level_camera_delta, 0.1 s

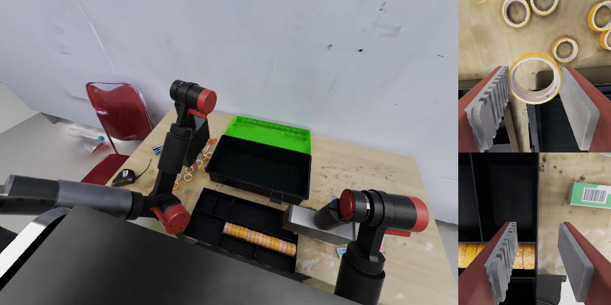R 206 577 158, 5 99 13, 95 0 -31, 29. L -121 545 392, 0 100 1, 39 -1 92, 33. Base. Head 18 52. Camera 660, -1 78 62, 100 1 0

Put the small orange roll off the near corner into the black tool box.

R500500500500500500499 L531498520502502500467 B500500500 E500499
